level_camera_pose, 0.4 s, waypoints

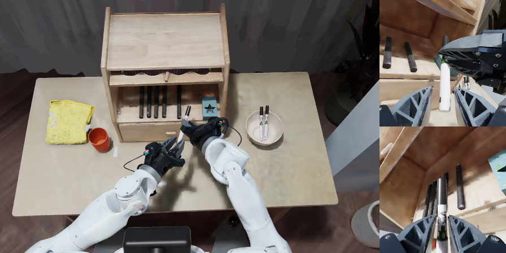R 5 1020 525, -51 41 75, 69 72 8, 14. L -13 1041 470, 53 25 81, 81 -43 -40, 27. Camera 1272, 2 89 45, 100 -2 0
R501755381449541575569572508014 L497760367553525581581457460027

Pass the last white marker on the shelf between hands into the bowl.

R501755381448541575569572508000 L494760363552525581581457461028
